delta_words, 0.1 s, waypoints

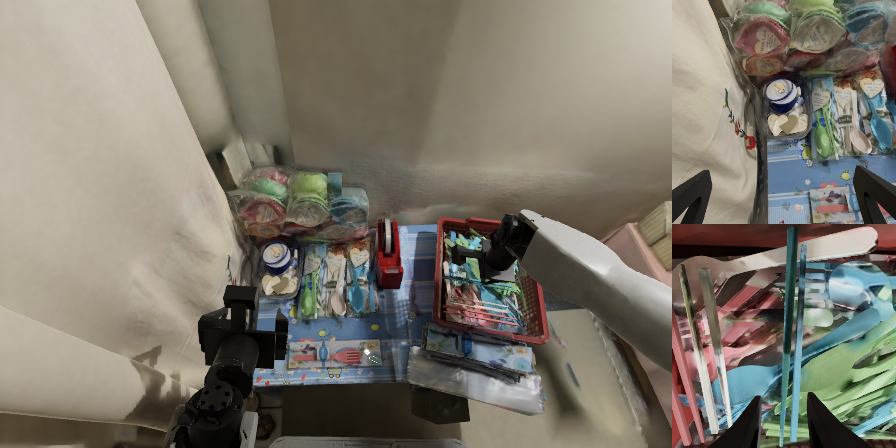R 365 780 366, 1 100 0, 18 0 98, 27. L -156 560 197, -4 58 82, 99 12 -3, 88. Base. Camera 889, -2 83 56, 100 2 0

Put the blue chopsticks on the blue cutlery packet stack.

R right 1 down 5 away 11 tipaway 1 cw 1 open 1 L up 1 tipnear 1 B500500500
